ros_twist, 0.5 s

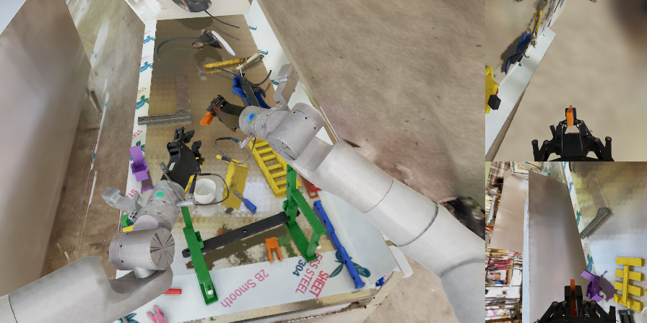R 687 52 263, 79 49 -36, -10 -48 -87, 5. L 605 106 249, 95 -32 -3, 16 38 91, 23. Camera 121 71 694, 68 -10 -73, -15 -99 0

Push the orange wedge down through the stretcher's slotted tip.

right_twist: {linear: {x: 0.010, y: 0.013, z: -0.008}, angular: {x: 0.21, y: -0.04, z: -0.15}}
right_gripper: {position: 0.000}
left_twist: {linear: {x: 0.009, y: -0.002, z: 0.001}, angular: {x: 0.02, y: -0.06, z: 0.01}}
left_gripper: {position: 0.023}
